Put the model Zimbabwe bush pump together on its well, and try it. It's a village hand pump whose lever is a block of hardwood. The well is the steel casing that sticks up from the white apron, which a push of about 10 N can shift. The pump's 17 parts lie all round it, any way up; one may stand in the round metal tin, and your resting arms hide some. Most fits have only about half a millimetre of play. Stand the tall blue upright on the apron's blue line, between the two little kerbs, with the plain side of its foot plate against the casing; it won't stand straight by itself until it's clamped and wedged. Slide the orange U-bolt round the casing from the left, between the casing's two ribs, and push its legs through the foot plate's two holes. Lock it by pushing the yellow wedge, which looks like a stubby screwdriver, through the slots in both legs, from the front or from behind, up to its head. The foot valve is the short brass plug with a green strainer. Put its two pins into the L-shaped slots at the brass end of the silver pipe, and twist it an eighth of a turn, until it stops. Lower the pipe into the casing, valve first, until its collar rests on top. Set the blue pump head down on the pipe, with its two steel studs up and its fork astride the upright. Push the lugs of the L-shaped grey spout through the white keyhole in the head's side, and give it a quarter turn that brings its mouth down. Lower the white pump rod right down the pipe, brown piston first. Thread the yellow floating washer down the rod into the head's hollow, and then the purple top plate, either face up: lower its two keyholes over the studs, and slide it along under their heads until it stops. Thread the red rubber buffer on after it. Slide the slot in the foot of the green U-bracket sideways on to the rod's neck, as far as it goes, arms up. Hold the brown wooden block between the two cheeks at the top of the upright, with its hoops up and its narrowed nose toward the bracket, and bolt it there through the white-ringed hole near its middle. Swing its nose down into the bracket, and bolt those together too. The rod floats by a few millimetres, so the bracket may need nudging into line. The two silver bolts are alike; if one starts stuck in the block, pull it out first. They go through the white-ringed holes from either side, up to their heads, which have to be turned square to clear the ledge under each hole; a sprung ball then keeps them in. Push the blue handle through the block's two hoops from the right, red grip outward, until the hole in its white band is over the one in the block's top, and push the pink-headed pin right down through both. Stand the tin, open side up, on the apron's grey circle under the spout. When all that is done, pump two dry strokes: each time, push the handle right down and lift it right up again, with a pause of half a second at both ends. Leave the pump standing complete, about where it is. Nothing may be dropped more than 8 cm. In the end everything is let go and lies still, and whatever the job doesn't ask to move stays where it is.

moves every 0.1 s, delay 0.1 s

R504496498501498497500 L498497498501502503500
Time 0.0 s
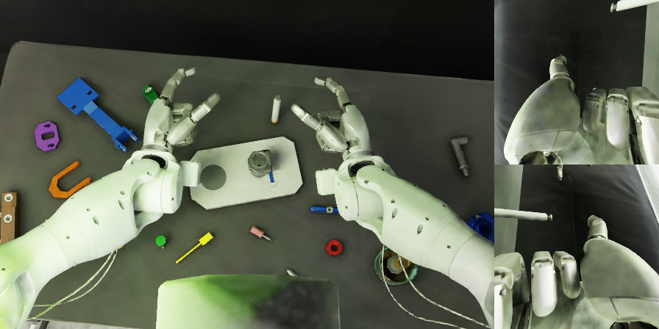C573 R528726348415500553455446429093e599681250 L481722352584492554457553573095e406683254

R509492497503496494500 L495493497503504506500
R520482493506491488493 L488485495506509512491
R527475489509486482493 L484480492507514517492
R536468489511484478490 L478475490509516520491e474471489
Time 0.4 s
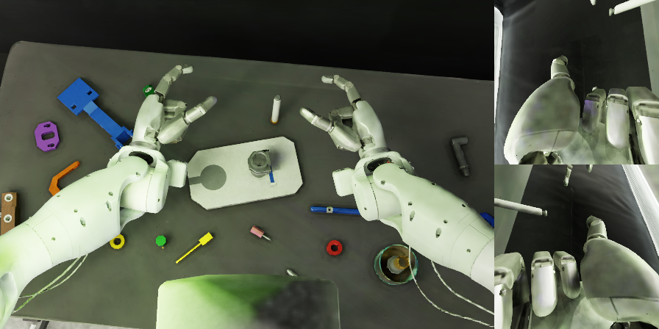C573 R533720345411510544456457421088e605674247 L478717349590501544459542581088e401677254

R539464487512482475493e530464476 L477472489510518522494e475471486
R541463486512482474490e526468473 L476472489510518523492
R541464486512482475493 L477471489511518523494
R540463486513482475490 L477471489511518523492
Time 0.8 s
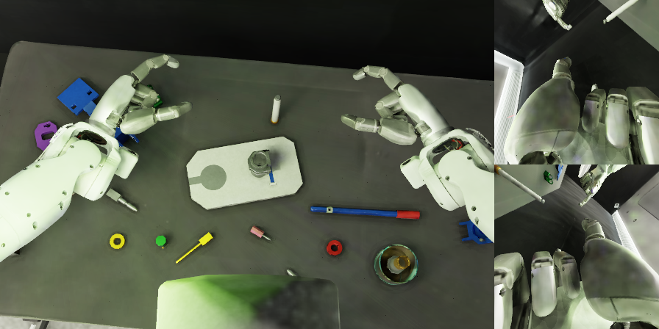C573 R549704338411540522471487405073e616659238 L468706345594527520475515596075e391663249

R540463486513482475493 L477471489511517523494
R538464487512483476492 L477471489511517523492
R534466488511484478494 L478471488510518522494
R527473490509487482494 L479472489510518521492
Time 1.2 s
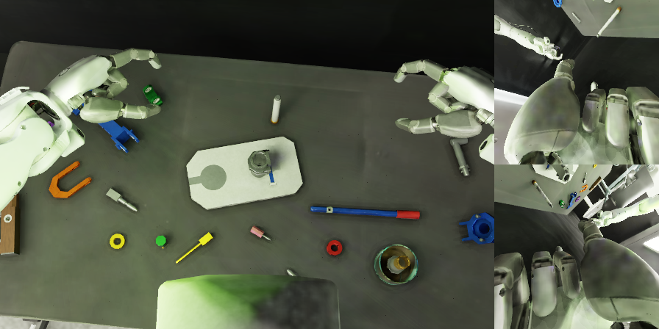C573 R565689331428569509498511401059e621650229 L459694340582557502502493600062e386653245

R522479492507490486500 L480473490510517521495
R515486494504493491500 L484478491508513517495
R509492497502496495500 L488482493506511513500
R504497499501498497500 L492488496504507509500
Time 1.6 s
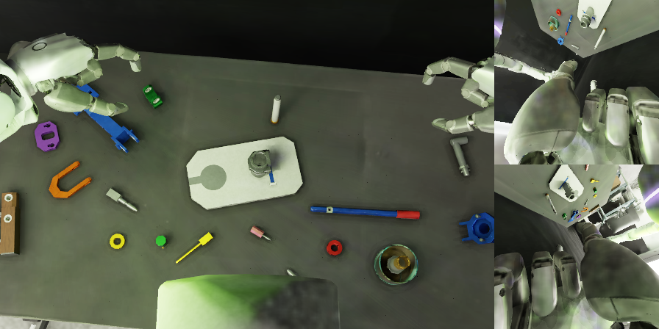C573 R573681328442581506515518403053e622647227 L451683336563578495528484594052e385646243

L495493498503504505500
L498497498501502502500
hold
hold
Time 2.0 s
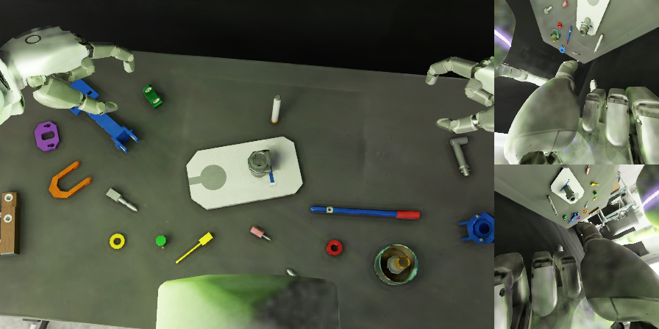C573 R574681328443582506516518403053e622647227 L449681335557582494535482592052e385644243

hold
R494504497
R489508495500499500500
R478517490499496499500
R468525484499495498500
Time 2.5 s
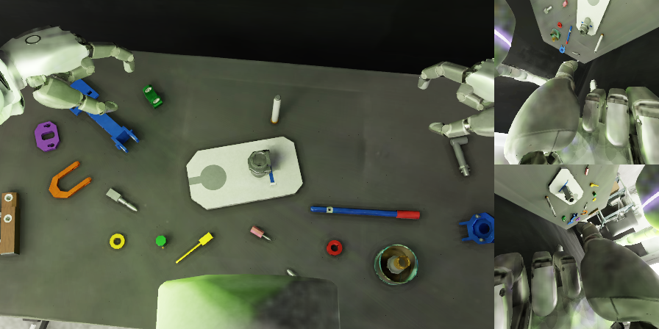C573 R570683326443582504518518403053e622647227 L449681335557582494535483592052e385644243

R462531481499494497500
R459533480498494497500
R457533480498494498500
R457533480499493498500
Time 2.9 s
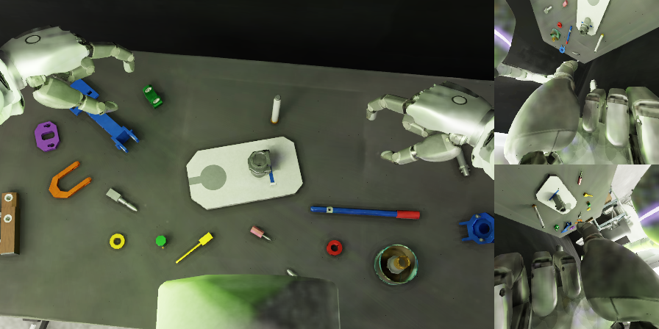C573 R552697318446584497527514405053e621649229 L449681335557582494535483592052e385644243

R457533480499493497500
R457534479499494497500
R456534479498494498500
R456533479498493498500
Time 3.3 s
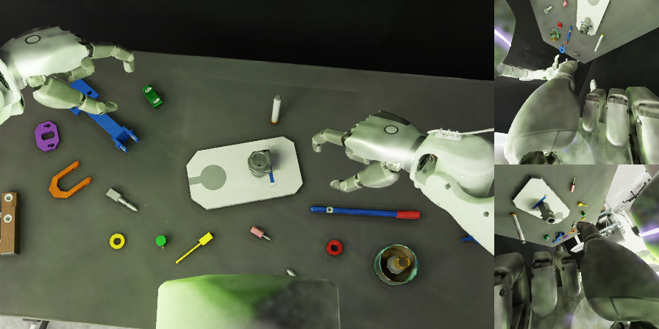C573 R533711310450586491537511408053e617652237 L449681335557582494535483592052e385644243

R456533479499493498500
R457533479499493497500
R456533479498493497500
R456533479498494498500
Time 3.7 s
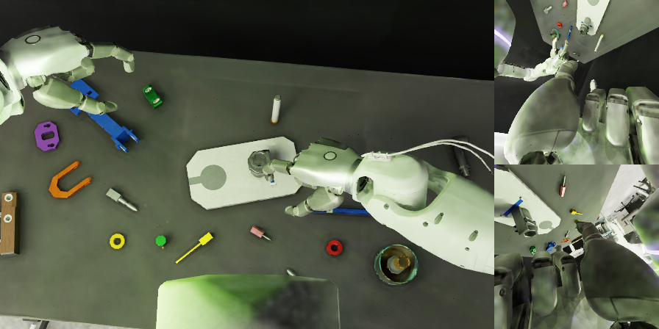C573 R511728301456588483548507413053e608658250 L449681335557582494535483592052e385644243

R456534478499494498500
R456534479499493498500
R457532479498493498500
R458530479498494497500
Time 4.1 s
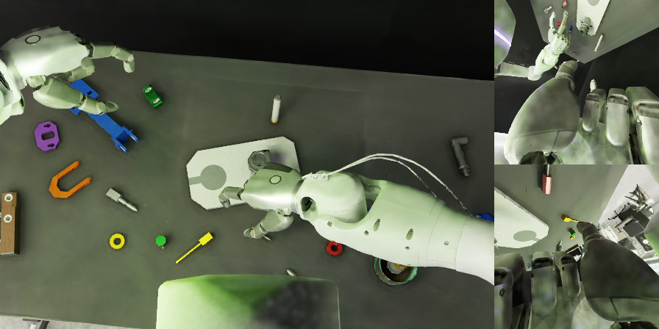C573 R495741294460589478555504417053e597665260 L449681335557582494535483592052e385644243

R466525483499495498500
R473520486499495499500
R482514491500497499500
R489508494
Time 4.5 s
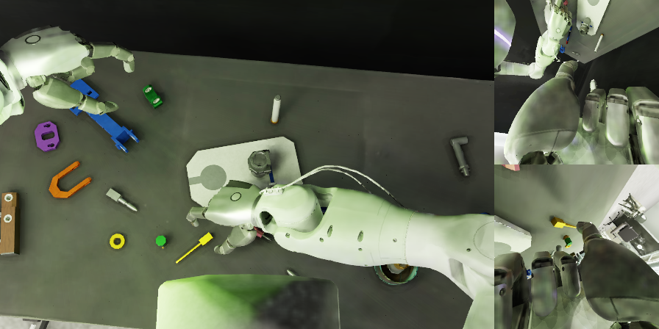C573 R481751288465590473561501421053e584672266 L449681335557582494535483592052e385644243

R495504498
hold
hold
hold
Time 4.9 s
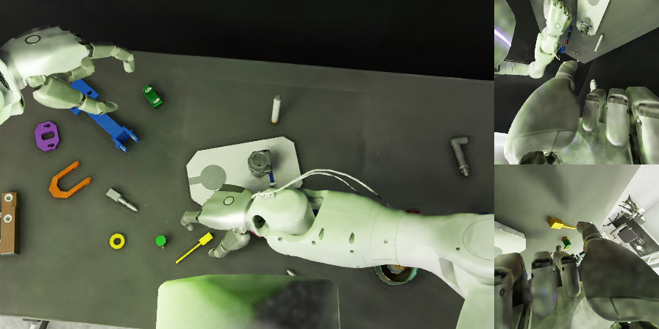C573 R479752287465590473562501421053e582673266 L449681335557582494535483592052e385644243

R499505500500500500490
R499510500500499500490
R498515499500499500483
R496518498500500499487
R496513497499500499492
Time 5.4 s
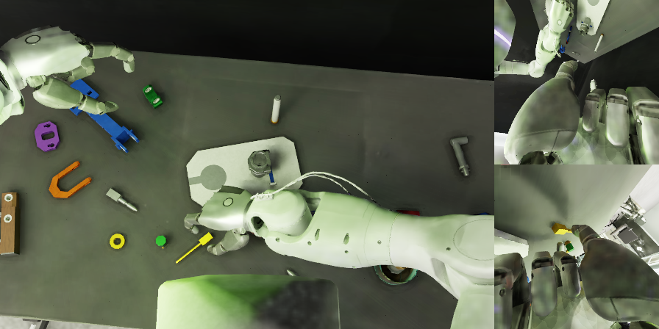C573 R478757287466590473562501422031e580676266 L449681335557582494535483592052e385644243

R498508498
R499504498
hold
hold
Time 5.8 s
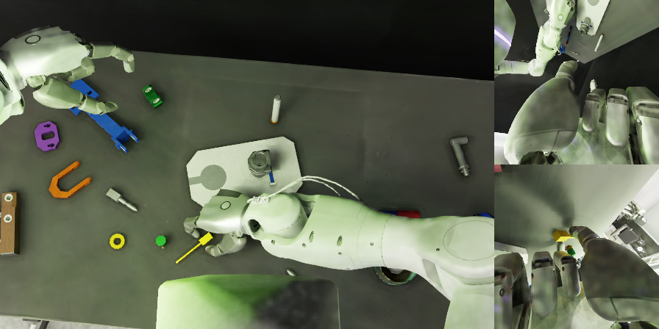C573 R477760286466590473562500422025e578678266 L449681335557582494535483592052e385644243

hold
R500501500
R500502500
R500503500501500501500
R499503500
R500502500
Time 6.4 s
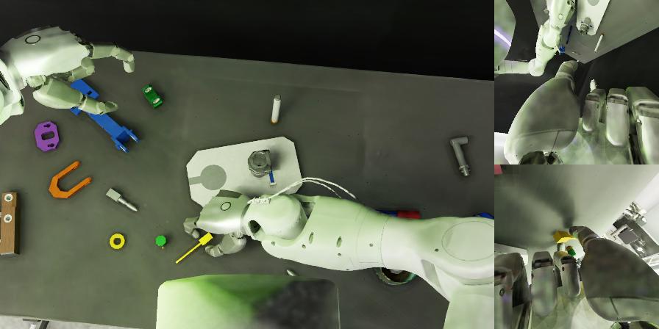C573 R477761286465590473562501422025e578678266 L449681335557582494535483592052e385644243

R500502500
hold
R500500500
hold
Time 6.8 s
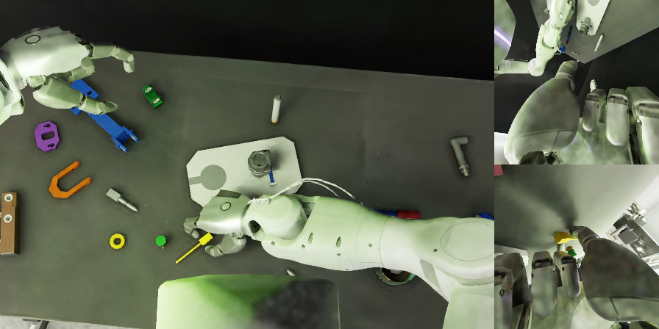C573 R477762286465590473562501422025e577678266 L449681335557582494535483592052e385644243

R501499500
hold
hold
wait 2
R500500501500500500476
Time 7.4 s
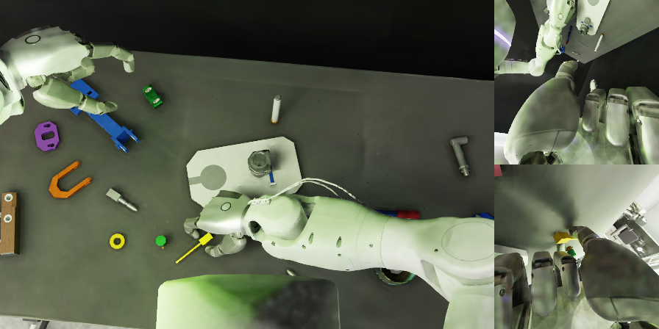C573 R477761286465590473562501422025e578678266 L449681335557582494535483592052e385644243

R500500500500500500476
R500500500500500500492
R500500500500500500492
R500500500500500500492
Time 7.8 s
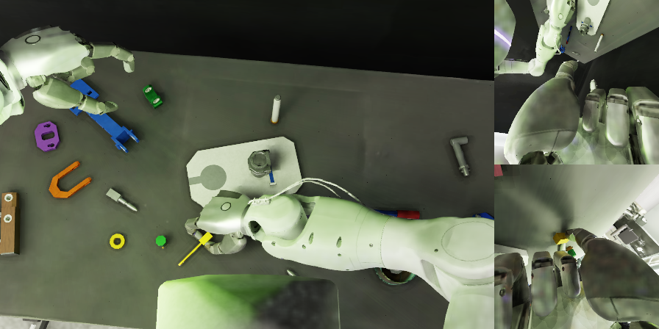C573 R477761286465590473562501422010e578678266 L449681335557582494535483592052e385644243

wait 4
R500493500 L498506501501501503500
R500486500 L496512502502502505500
R504486503500502500492 L493525503504504509500
R509487505500504500492 L490537504505505514500
R521492511500509500492 L488546505506505517500
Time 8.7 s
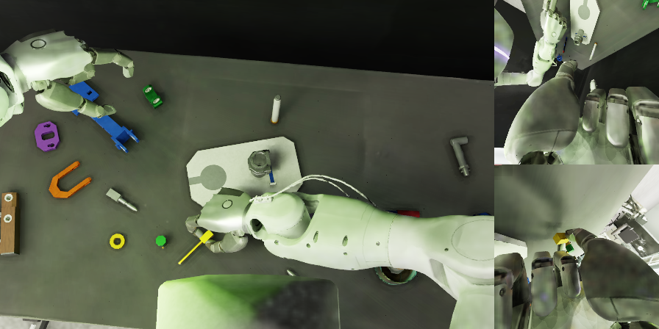C573 R479756287465590474561501421010e581675265 L446689336547588497540482590052e386644245

R532498517500514501492 L486553507507506520500
R544500522499519501492 L486555507507507521507
R551499525499522500492 L486555507507507521507
R554499527499524500492 L485555507507507521506
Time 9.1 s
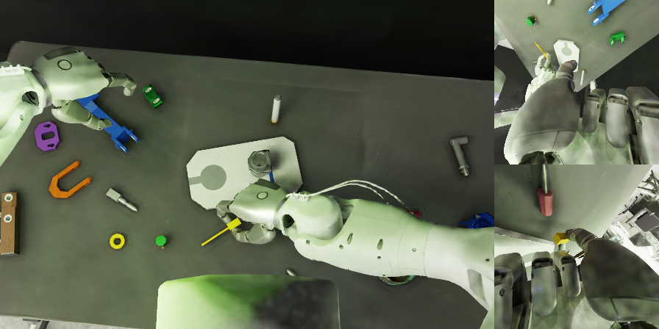C573 R494755294459589482540501409010e593673260 L439712339518598505553486584054e389646250

R555499528499524501492 L486555507507507520500
R555499527499523501492 L487551506506506519500
R554499527499524500492 L488547505505506518500
R554499527500524500492 L491537504505505514500
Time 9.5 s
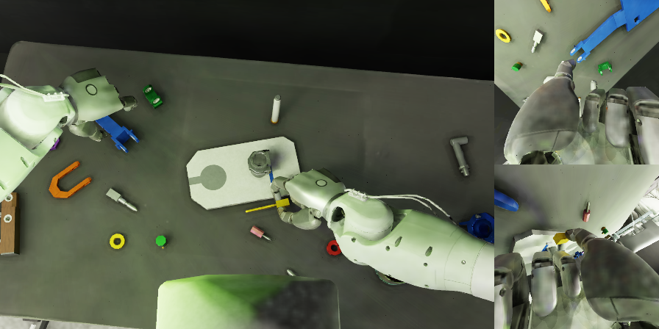C573 R519754305454589497505499400010e605670250 L433735343489598516564495577058e395650256

R555499527500523501492 L494529503504504510500
R551499525499522501492 L496520502502503507500
R547499523499521500492 L498512501501502504500
R538499518499516500492 L499505501
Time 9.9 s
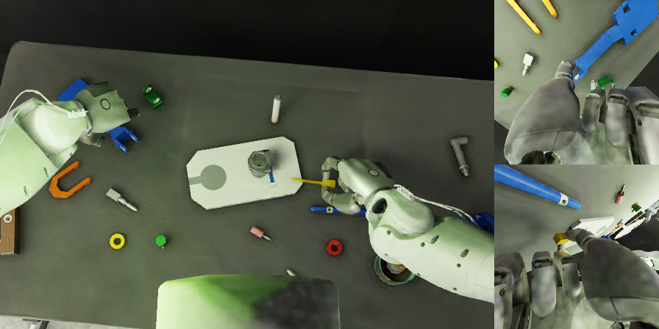C573 R542754316455589512471498404010e612668242 L430746344477595522568500574058e399653259

R530500514500513500492
R519506510500509500492
R511511506500505500492
R504512502
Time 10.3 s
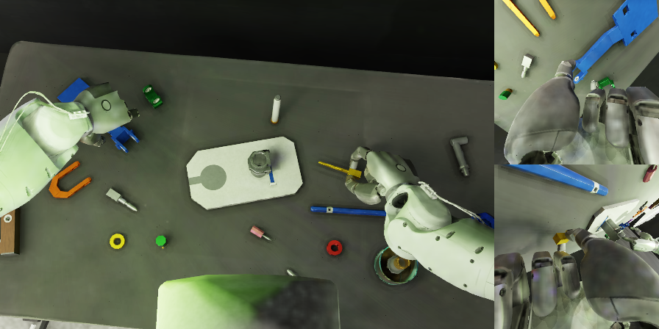C573 R554756321458589519454498411010e613667240 L430747344476595522568500573058e399654260

R500512500
R499507500
hold
hold
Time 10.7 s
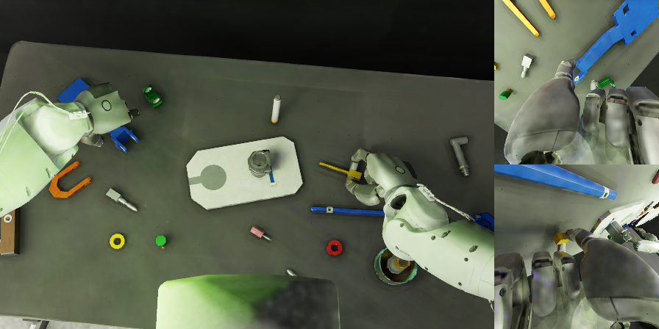C573 R554759321458589520454498411010e612669241 L430747344476595522568500573058e400654260

hold
R500501500
R500502500
R499503500
R499504500
R500504499
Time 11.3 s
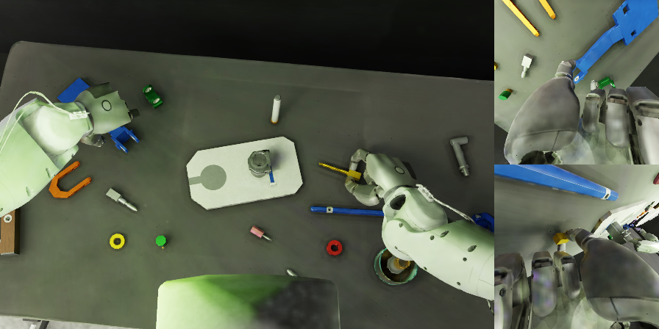C573 R554760321458589520454498411010e612670242 L430747344476595522568500573058e400654260

R500502499
R500502500
R500503500
R500503500
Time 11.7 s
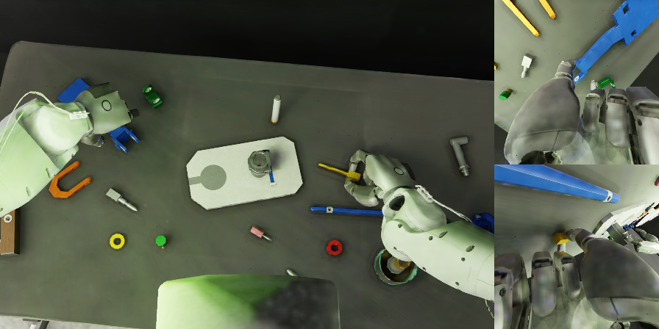C573 R554761321458589520454498411010e611670242 L430747344476595522568500573058e400654260

R500503500
R500503500
R500500500
R500500500
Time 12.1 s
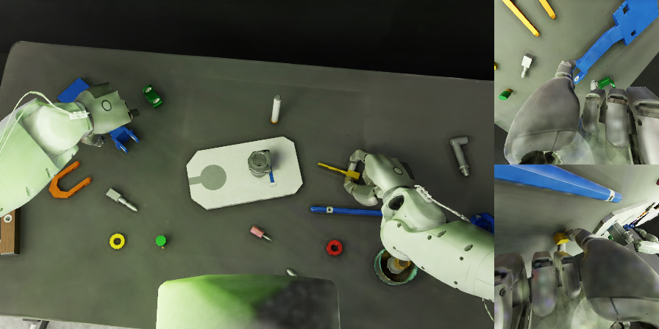C573 R554762322458588520454498411010e611671242 L430747344476595522568500573058e400654260

hold
hold
hold
R500501500500500500521
R500501500501500500521
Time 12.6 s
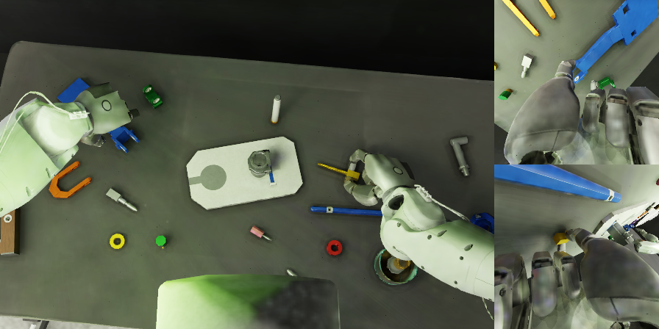C573 R554762322458589520454498411011e611671242 L430747344476595522568500573058e400654260

R500500499500500500514
hold
hold
hold
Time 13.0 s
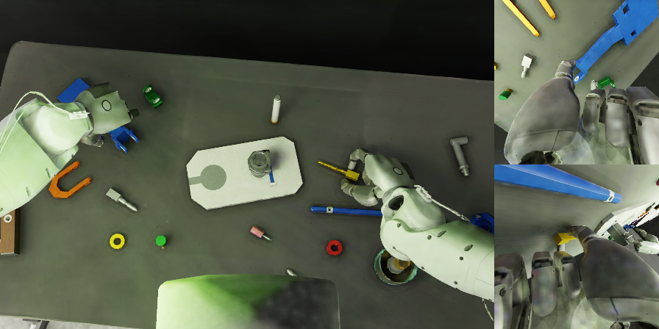C573 R554762321458589520454498411026e611671242 L430747344476595522568500573058e400654260

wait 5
R502495500 L499507501500500501492
R503490499 L498514502500500501492
R505484498 L498519502500500500484
R507480498 L498522502500500500488
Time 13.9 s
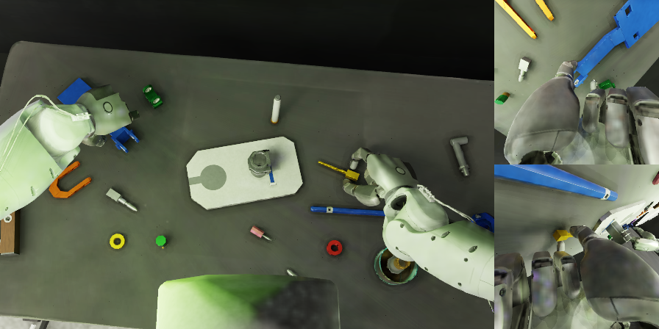C573 R554759321458589520454498411026e612669241 L429751345475594522568501573048e401656261

R506484499 L499517502500500500494
R504490500 L500512501
R502495500 L500506501
hold
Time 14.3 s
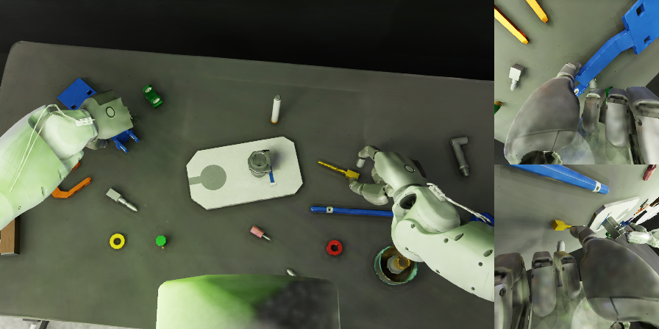C573 R556753320458589520454498411026e615666238 L428757346475594522568501573037e404660262

hold
hold
hold
L500500499499500500465
L500500499499500500465
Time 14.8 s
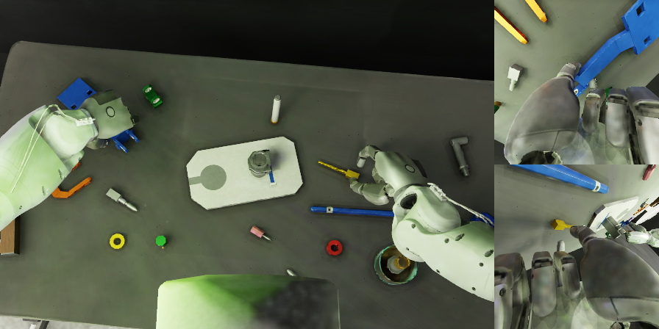C573 R556753320458589520454498411026e615666238 L428758346475594522568501573031e405661263

L500500500500500500479
L500500500500500500479
L500500500500500500479
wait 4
L500492500
L500485500
R494497498500499503500 L503476497499497499490
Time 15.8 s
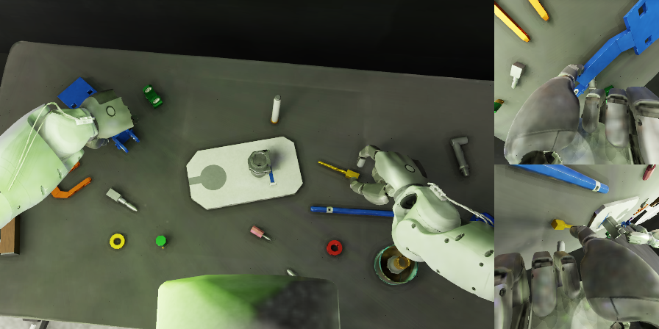C573 R556753320458589520454498411026e615666238 L429755345475594522568501573024e403659262

R488494496500499505500 L508469493498496498490
R474486492500498511500 L516460489496493496490
R461480488500496516500 L523455483495489494490
R454476485500496519507 L526454481494488493490
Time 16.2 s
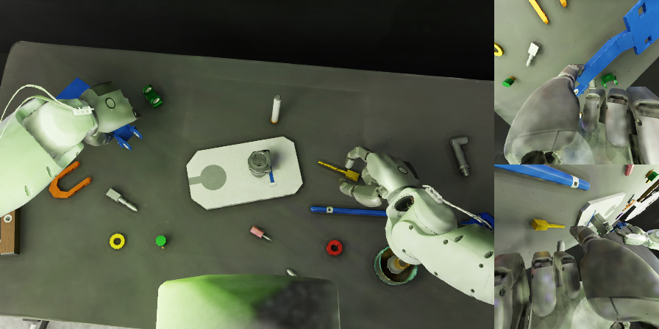C573 R548748318447582519457493410026e615666237 L435741341478596514562502579024e398651258

R449473484500496521507 L527455479493488493490
R448473483501495521506 L529456478493487492490
R447473483500495521500 L530457477493486492490
R448473483500495521505 L532461475492485492490
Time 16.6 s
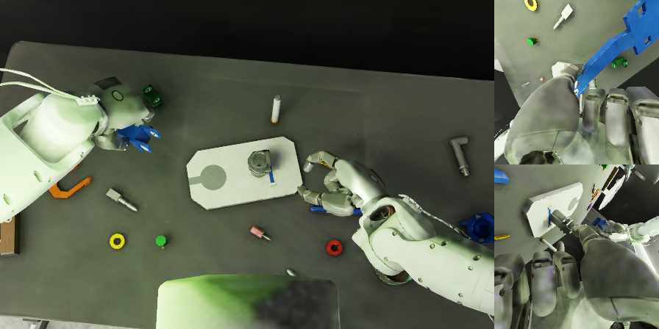C573 R525736312422561515467482407034e614669238 L447721330488599500546506589024e392643252

R448472483500495522500 L535464473492485491490
R447473483500495522505 L537468471491484490490
R447473483500495521500 L539472470490483490490
R449474484500496520500 L537480471491484491490
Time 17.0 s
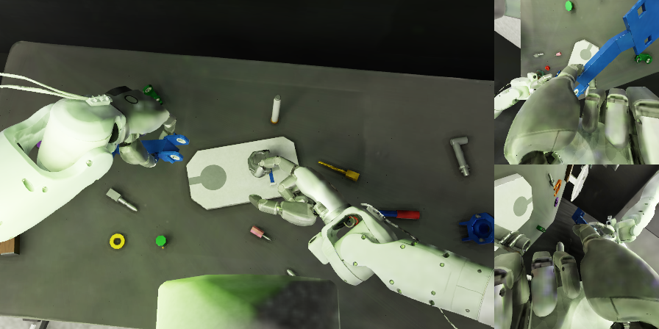C573 R502724305406532509482475405039e608677242 L463706317504599484524515596024e389641249

R452475484500496520500 L536485472492485491490
R461480487499496516500 L530492477493487492490
R469484490500497512500 L524498482494490494490
R479489493500498508500 L516500488496493496490e506486504
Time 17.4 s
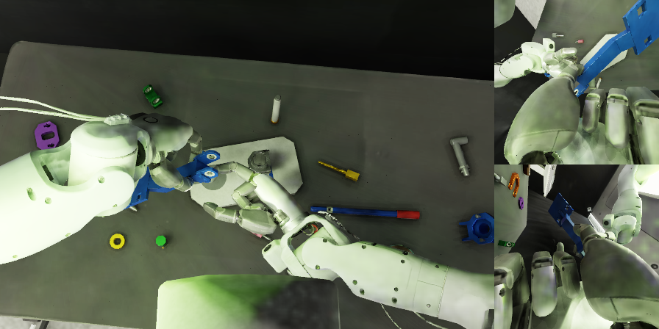C573 R483714300400506504495473404040e599686246 L477701305521594474505525597024e390640249

R487494496500499505500 L509501493498496498490e506482503
R494497498 L504499498
hold
hold
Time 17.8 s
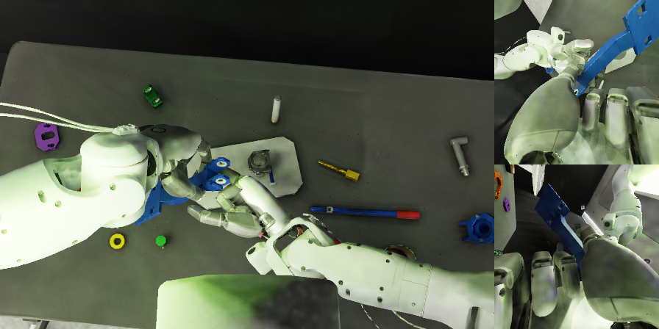C573 R478712299400500502498473404040e595689247 L480701302525593473501528596024e391636250

hold
R496501501
R492501502499500501500
R489500501
R486500500
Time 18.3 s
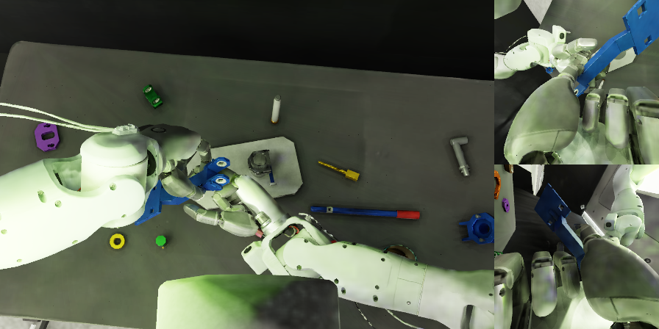C573 R476712299400499502498472404040e593690248 L480701302525593473501528596024e391636250

R489500500500499500495
R492500500500499500495
R496500500500500500462
R499500500500500500464
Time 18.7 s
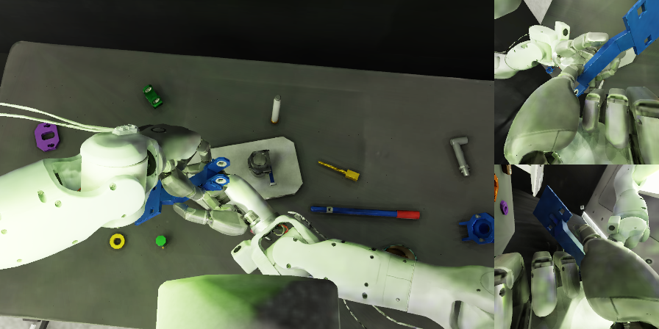C573 R472712299400499502499472404031e590691250 L480701302525593473501528596024e391636250

R500500500500500500479
R500500500500500500479
R500500500500500500479
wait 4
L500500500500500500517
L500500500500500500517
L500500500500500500514
